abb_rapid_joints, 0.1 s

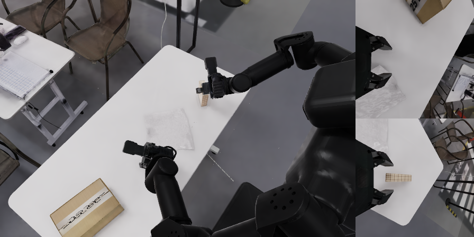R joints -59 -42 91 -95 -121 -20 -77, 509 -243 136, 42 -37 -83, -66 -75 0, 71. L joints -35 33 -56 -78 103 12 51, 541 183 63, 52 -3 -85, 41 -87 28, 70. Camera 146 447 1088, 33 -42 -85, -79 -62 0
T_ROB_R: MoveAbsJ [-58.9,-42.1,91.2,-95.1,-121.0,-20.3,-77.0], vmax, fine, tool0;
T_ROB_R: g_MoveTo 70.7;
T_ROB_L: MoveAbsJ [-35.0,33.3,-56.0,-78.4,102.8,12.3,50.8], vmax, fine, tool0;
T_ROB_L: g_MoveTo 69.8;

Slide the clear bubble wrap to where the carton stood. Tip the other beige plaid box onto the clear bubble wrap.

T_ROB_R: MoveAbsJ [-58.9,-42.2,91.5,-95.1,-121.2,-20.5,-77.0], vmax, fine, tool0;
T_ROB_R: g_MoveTo 71.8;
T_ROB_L: MoveAbsJ [-38.6,30.2,-63.5,-78.0,92.4,16.4,45.3], vmax, fine, tool0;
T_ROB_L: g_MoveTo 62.1;
